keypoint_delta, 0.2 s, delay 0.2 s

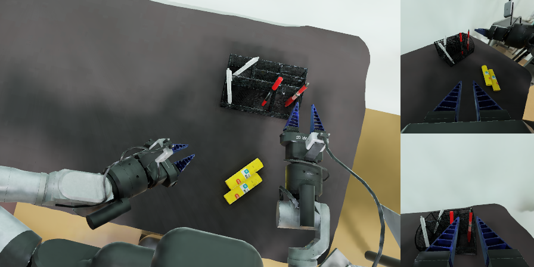R 272 1117 241, 9 8 99, 98 17 -10, 42. L -33 1118 124, 77 48 42, 54 -13 -83, 29. Camera 1278, 0 99 15, 100 0 0

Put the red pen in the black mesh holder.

done
